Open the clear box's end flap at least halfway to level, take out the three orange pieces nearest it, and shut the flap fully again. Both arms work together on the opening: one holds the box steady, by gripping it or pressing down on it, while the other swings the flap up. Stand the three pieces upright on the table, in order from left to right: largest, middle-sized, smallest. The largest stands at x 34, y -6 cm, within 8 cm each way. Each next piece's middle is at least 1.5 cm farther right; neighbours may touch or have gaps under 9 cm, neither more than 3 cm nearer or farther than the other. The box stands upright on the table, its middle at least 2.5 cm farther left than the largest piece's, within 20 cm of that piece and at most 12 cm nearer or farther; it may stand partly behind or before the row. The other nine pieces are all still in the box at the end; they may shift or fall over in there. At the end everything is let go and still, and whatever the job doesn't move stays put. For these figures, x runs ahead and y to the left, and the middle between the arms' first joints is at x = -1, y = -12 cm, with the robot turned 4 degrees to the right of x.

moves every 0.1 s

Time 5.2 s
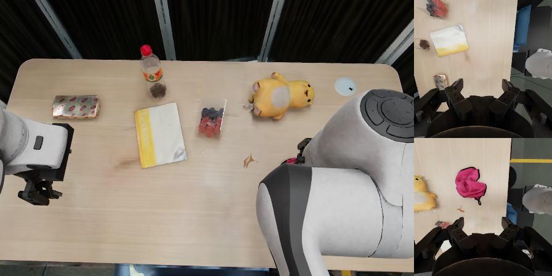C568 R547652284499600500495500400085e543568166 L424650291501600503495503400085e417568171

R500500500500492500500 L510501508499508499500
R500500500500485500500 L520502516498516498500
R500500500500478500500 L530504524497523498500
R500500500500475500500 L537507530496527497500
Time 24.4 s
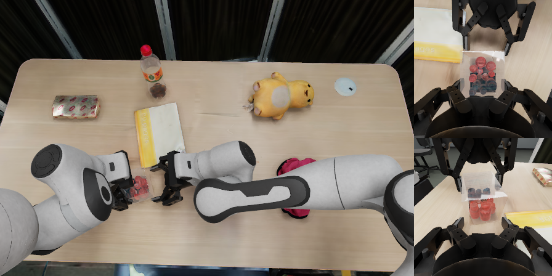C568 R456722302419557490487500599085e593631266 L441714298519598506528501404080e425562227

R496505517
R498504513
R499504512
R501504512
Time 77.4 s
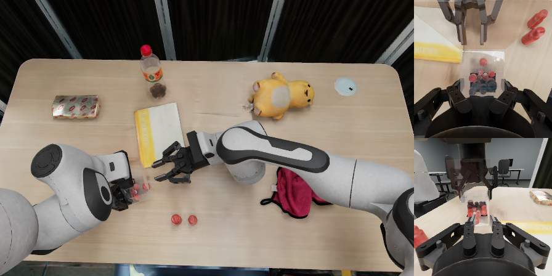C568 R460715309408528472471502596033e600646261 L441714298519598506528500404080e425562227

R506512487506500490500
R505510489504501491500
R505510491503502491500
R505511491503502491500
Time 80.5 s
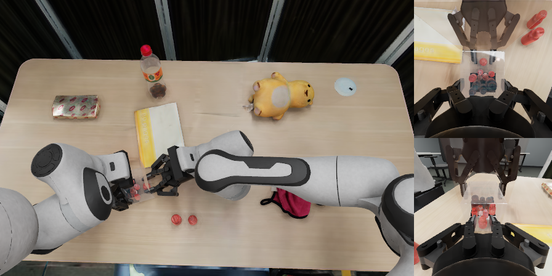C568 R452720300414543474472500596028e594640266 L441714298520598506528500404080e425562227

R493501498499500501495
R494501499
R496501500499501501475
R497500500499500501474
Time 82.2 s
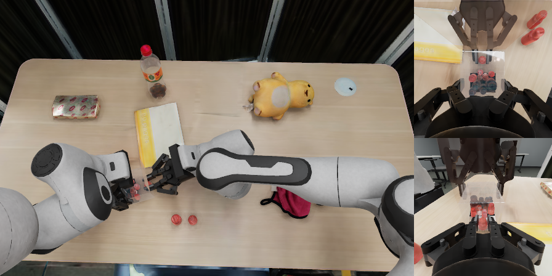C568 R452720301413542474473502596020e595641265 L441714298520598506528500404080e425562228

R541488511
R547488506
R551488500503498499490
R540490495503498499490
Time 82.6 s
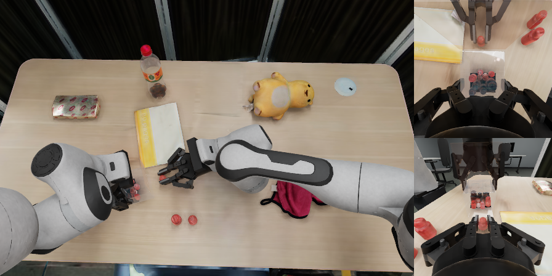C568 R466718306412540476474502597020e603640258 L441714298520598506528500404080e425562228

R541490488503497498490e526485471
R542490483502496498490e528486467
R536491483502497499490
R541490481
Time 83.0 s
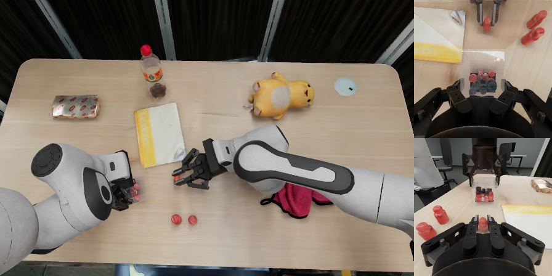C568 R476718305412541475474501596020e609640250 L441714298520598506528500404080e425562228

R544490478
R539491477501497498490
R542492473502497498490
R543493469502497498490e524485455
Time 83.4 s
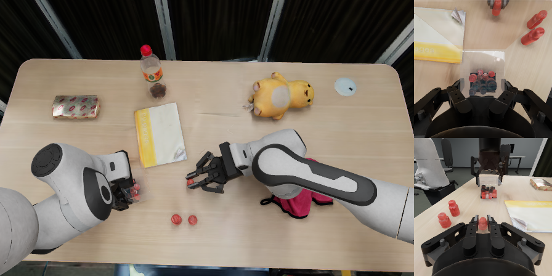C568 R487716301412540476474502597020e616638241 L441714298520598506528500404080e425562228

R540493468502497498490e522487455
R535494460502498498490
R527494452
R520496450
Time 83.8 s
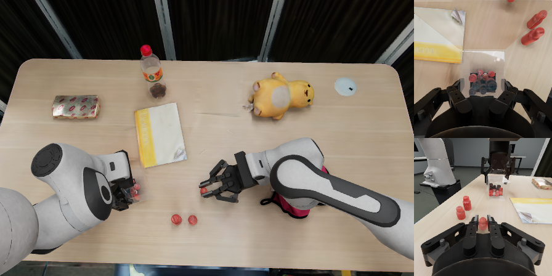C568 R496715295412540476474500597020e621638230 L441714298520598506528500404080e425562228

R513498447500497498490e513489459
R509500449501497498490e511491463
R506500453500498498490
R503499464
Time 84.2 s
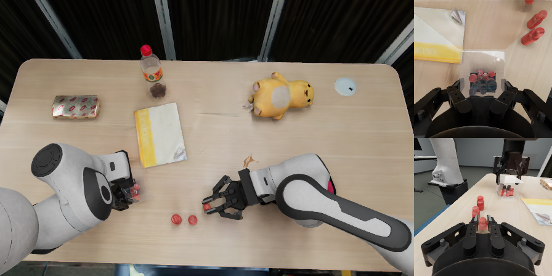C568 R498716282412540475472499596020e624637220 L441714298520598506528500404080e425562228

R503501470
R503504474
R503506476500500497490e503496484
R503505480500500497490e503497486
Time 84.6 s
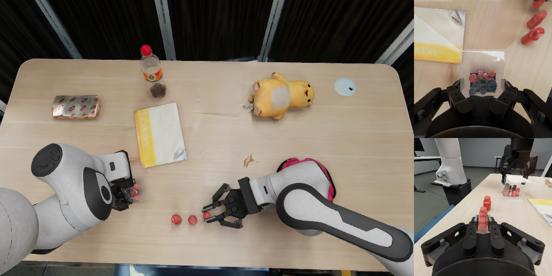C568 R498717278412540474471500596020e624638217 L441714298520598506528500404080e425562228

R503505485
R502504490
R501505492
R500505495
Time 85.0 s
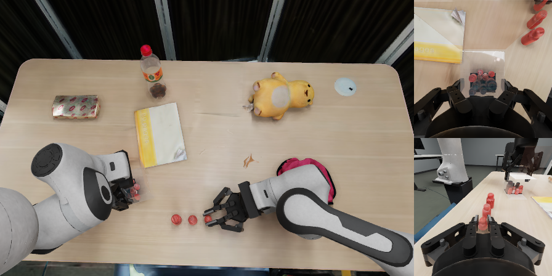C568 R499719275413542473471500596020e625638216 L441714298520598506528500404080e425562228

R499506498
R499505500
R499503500
R498502500
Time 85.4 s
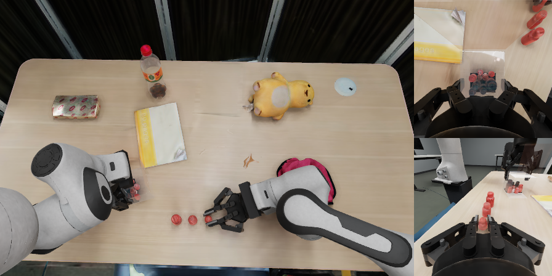C568 R499720276413541474471500596020e625639216 L441714298520598506528500404080e425562228

R498502499
R498502498
R498502498
R499502498
R499501498
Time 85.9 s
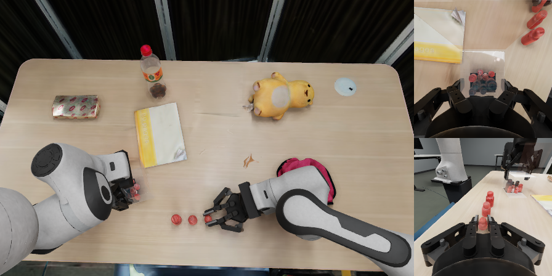C568 R499720276413542474472500596020e625639216 L441714298520598506528500404080e425562228

R499500498
R499500498
R500500498
R500500498
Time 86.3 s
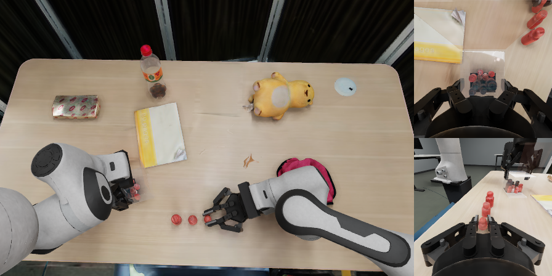C568 R498720275413542474472500596020e625639216 L441714298520598506528500404080e425562228

R500500498
hold
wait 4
R502500500500500499530
R501500500500500499530
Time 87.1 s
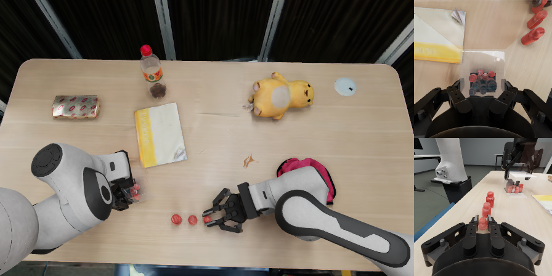C568 R498720275413542474472501596020e625639216 L441714298520598506528500404080e425562228

R501500500500500499530
R501500499500500500521
R501500499500500500512
hold
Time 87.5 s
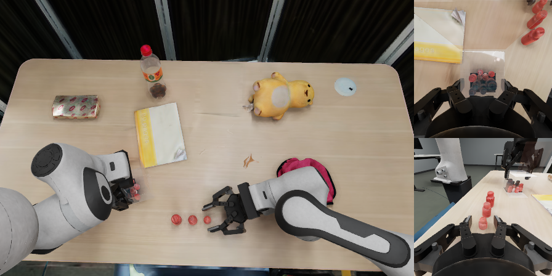C568 R498721275413542474472501596050e625639216 L441714298520598506528500404080e425562228

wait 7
R507496502
R515494503
R523489506
R530484507
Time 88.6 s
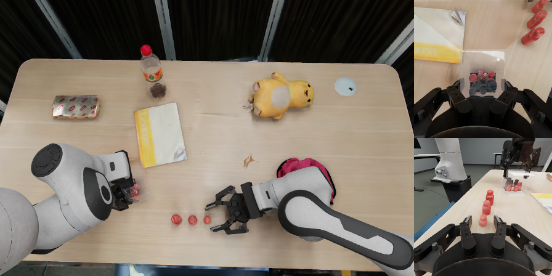C568 R501720276413543475473501596050e625638214 L441714298520598506528500404080e425562228

R525475513e503496477
R518469518e502498485
R502465525
R488462531499498502500
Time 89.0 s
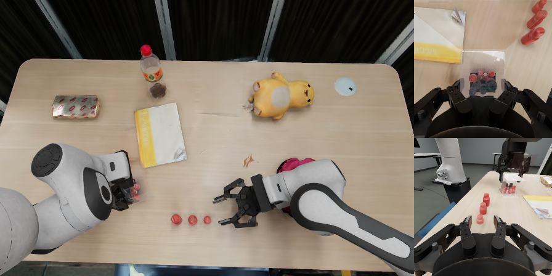C568 R506713281413543477474499597050e625635210 L441714298520598506528500404080e425562228

R475461536498498502500
R466462539498497503500
R459461542498497503500
R454460543498498503500e485505556
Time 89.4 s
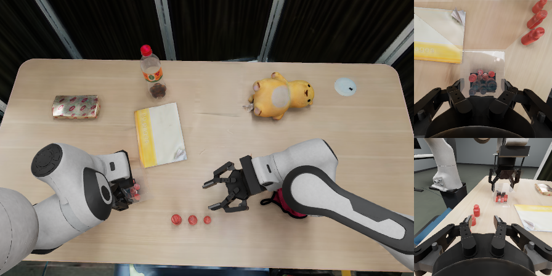C568 R497702290413543475472499596050e624635220 L441714298520598506528500404080e425562228

R451455541498500503500e482500554
R450451538498500503500
R451447532498500502500
R453446528
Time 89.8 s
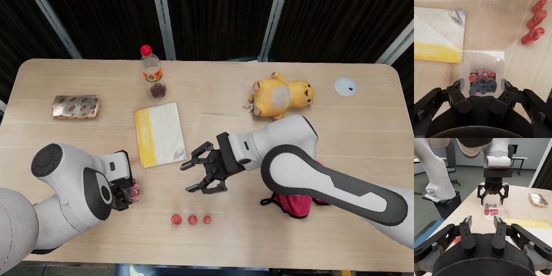C568 R484691298413542475472499596050e619633233 L441714298520598506528500404080e425562228

R452449524
R451453521
R450470514
R450485508
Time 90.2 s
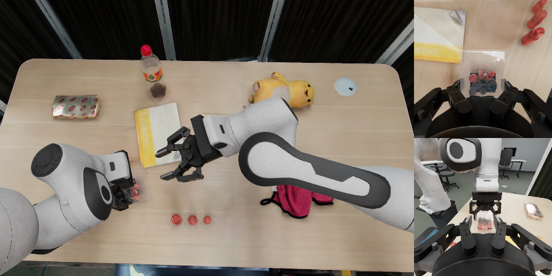C568 R468677303412541475472499596050e613631244 L441714298520598506528500404080e425562228

R462496505
R468506501
R473513500
R481520501
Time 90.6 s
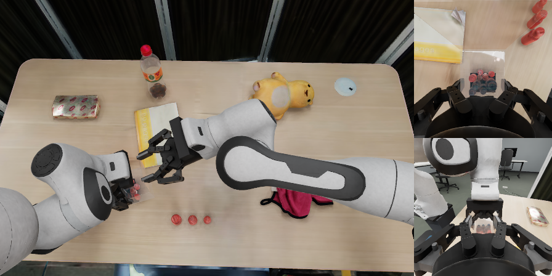C568 R457678301412541474471500596050e607631252 L441714298520598506528500404080e425562228

R486523502
R500522507
R511520511
R525520516
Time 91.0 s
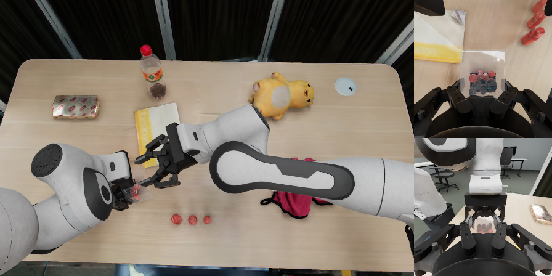C568 R456683300412541474472501596050e606632254 L441714298520598506528500404080e425562228

R537526520e513508486
R536526518e512508487
R535533515
R530532511
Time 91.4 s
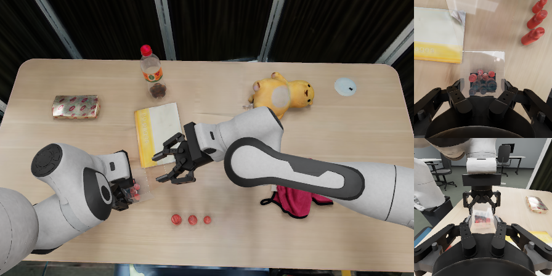C568 R466691305413543476474501597050e609633250 L441714298520598506528500404080e425562228

R521522508500497502500
R515527506500497503500
R510531505500497503500
R506526504500497504500e498517504
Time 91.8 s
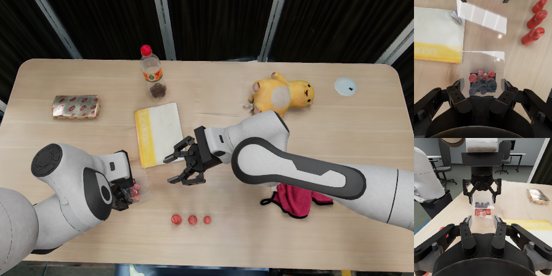C568 R472701306413544476474501597050e610634249 L441714298520598506528500404080e425562228

R498531502500497504500
R490535501500497504500
R486529502500498504500
R478528502500499504500
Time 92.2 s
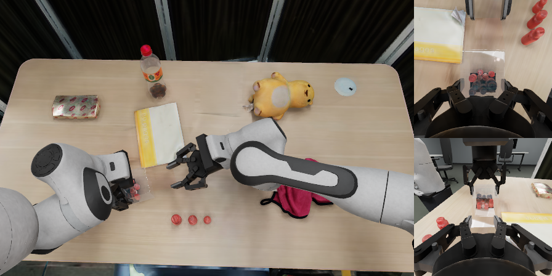C568 R472710304414544475473502596050e609637251 L441714298520598506528500404080e425562228

R474526502500499504500
R473524501500499504500e481519521
R478518503501499504500e484514518
R480515503501499504500
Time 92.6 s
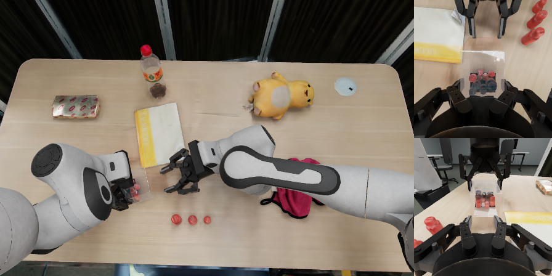C568 R466717303414543474472502596050e604641256 L441714298520598506528500404080e425562228

R482511504501500503500
R483510504501500503500
R486507504500500503500
R486505504500500504500
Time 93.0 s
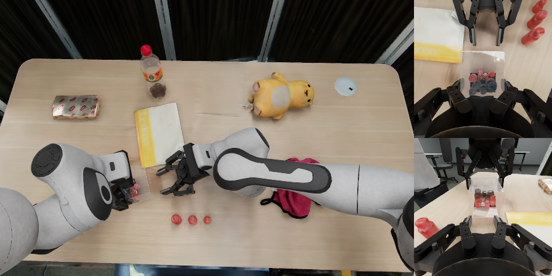C568 R463720302414544474472502596050e602641259 L441714298520598506528500404080e425562228

R486504504500500504500
R485503504500500504500e490507509
R484502503500500504500e489505510
R484502503500500503500
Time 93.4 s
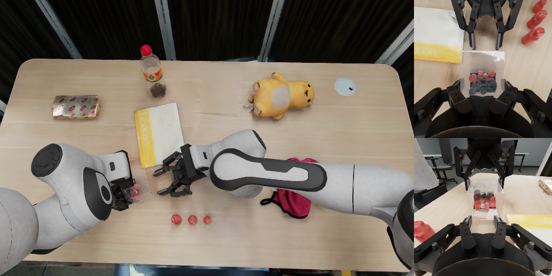C568 R461720302413542474472502596050e601642260 L441714298520598506528500404080e425562228

R486502503
R490502504
R493502504
R496502505
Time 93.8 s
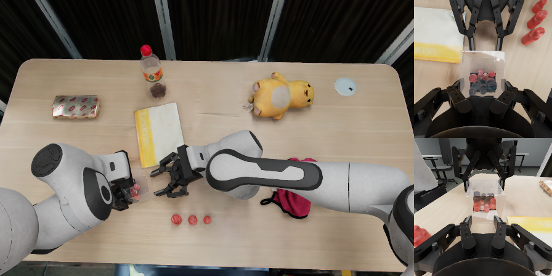C568 R458720301413542474472502596050e599642261 L441714298520598506528500404080e425562228

R496502505
R496502505
R496502505
R496502504
R496502503
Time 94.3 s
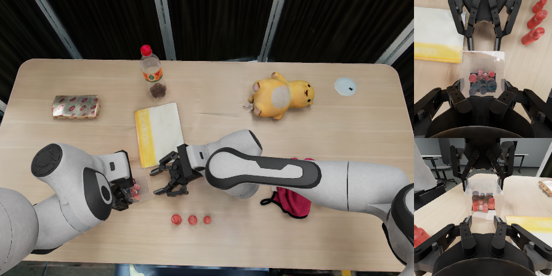C568 R458721302413542475472501596050e599642262 L441714298520598506528500404080e425562228

R497501501
R497500500
R498499499
R498499499
R498499499
R498499499
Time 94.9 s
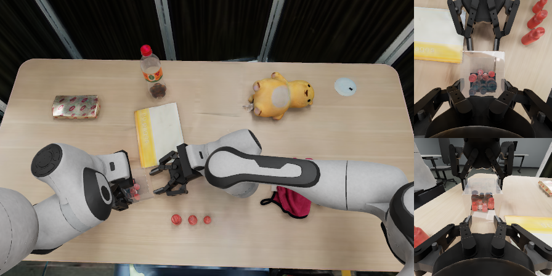C568 R458721303413541475472501596050e598642262 L441714298519598506528500404080e425562228

hold
hold
hold
hold
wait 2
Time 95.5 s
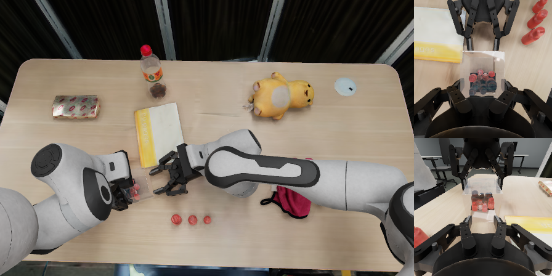C568 R457721303413541474472501596050e598643262 L441714298519598506528500404080e425562228

R507496502500500500535 L501500499500500499514
R515493504500500500535 L500500500500500499505
R526486507500500500531 L500500500500500499505
R538478511500500500522
